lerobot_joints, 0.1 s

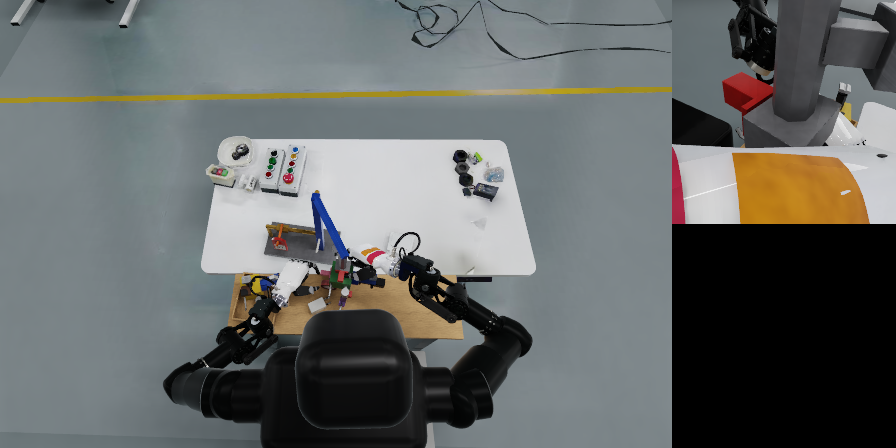R joints 35 -30 46 112 -74 21 -25, 331 -1 221, -38 84 -37, 88 46 13, 20, tips -70 114 181, -80 164 200, -69 120 144, -87 119 134, -108 124 126. L joints -5 28 -42 -104 120 10 19, 347 78 78, 1 -81 -59, 100 -4 8, 38, tips -1 137 172, 4 198 183, 17 144 132, 32 153 122, 53 161 116. Camera -15 8 1237, 44 1 -90, 1 -100 -1
{"right_j1.pos": 35.4, "right_j2.pos": -29.9, "right_j3.pos": 45.9, "right_j4.pos": 112.0, "right_j5.pos": -74.2, "right_j6.pos": 20.6, "right_j7.pos": -25.0, "right_grip.pos": 21, "right_thumb_x.pos": -70.1, "right_thumb_y.pos": 113.9, "right_thumb_z.pos": 180.7, "right_index_x.pos": -79.7, "right_index_y.pos": 164.3, "right_index_z.pos": 199.8, "right_middle_x.pos": -69.1, "right_middle_y.pos": 119.8, "right_middle_z.pos": 144.5, "right_ring_x.pos": -87.0, "right_ring_y.pos": 119.3, "right_ring_z.pos": 134.0, "right_little_x.pos": -107.9, "right_little_y.pos": 124.2, "right_little_z.pos": 126.5, "left_j1.pos": -4.6, "left_j2.pos": 28.1, "left_j3.pos": -41.8, "left_j4.pos": -103.8, "left_j5.pos": 119.7, "left_j6.pos": 10.3, "left_j7.pos": 18.8, "left_grip.pos": 41, "left_thumb_x.pos": -0.7, "left_thumb_y.pos": 136.7, "left_thumb_z.pos": 172.1, "left_index_x.pos": 3.9, "left_index_y.pos": 198.3, "left_index_z.pos": 183.3, "left_middle_x.pos": 16.6, "left_middle_y.pos": 143.6, "left_middle_z.pos": 131.7, "left_ring_x.pos": 32.3, "left_ring_y.pos": 152.7, "left_ring_z.pos": 122.3, "left_little_x.pos": 53.2, "left_little_y.pos": 161.3, "left_little_z.pos": 116.1}

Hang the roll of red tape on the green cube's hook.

{"right_j1.pos": 35.4, "right_j2.pos": -29.9, "right_j3.pos": 45.9, "right_j4.pos": 112.0, "right_j5.pos": -74.2, "right_j6.pos": 20.6, "right_j7.pos": -25.0, "right_grip.pos": 4, "right_thumb_x.pos": -70.1, "right_thumb_y.pos": 113.9, "right_thumb_z.pos": 180.7, "right_index_x.pos": -79.7, "right_index_y.pos": 164.2, "right_index_z.pos": 199.8, "right_middle_x.pos": -69.1, "right_middle_y.pos": 119.8, "right_middle_z.pos": 144.5, "right_ring_x.pos": -87.0, "right_ring_y.pos": 119.3, "right_ring_z.pos": 134.0, "right_little_x.pos": -107.9, "right_little_y.pos": 124.2, "right_little_z.pos": 126.4, "left_j1.pos": -4.6, "left_j2.pos": 27.7, "left_j3.pos": -41.3, "left_j4.pos": -103.2, "left_j5.pos": 121.1, "left_j6.pos": 10.7, "left_j7.pos": 19.0, "left_grip.pos": 38, "left_thumb_x.pos": -0.7, "left_thumb_y.pos": 136.6, "left_thumb_z.pos": 172.1, "left_index_x.pos": 3.9, "left_index_y.pos": 198.4, "left_index_z.pos": 183.3, "left_middle_x.pos": 16.6, "left_middle_y.pos": 143.6, "left_middle_z.pos": 131.7, "left_ring_x.pos": 32.3, "left_ring_y.pos": 152.7, "left_ring_z.pos": 122.3, "left_little_x.pos": 53.2, "left_little_y.pos": 161.3, "left_little_z.pos": 116.1}
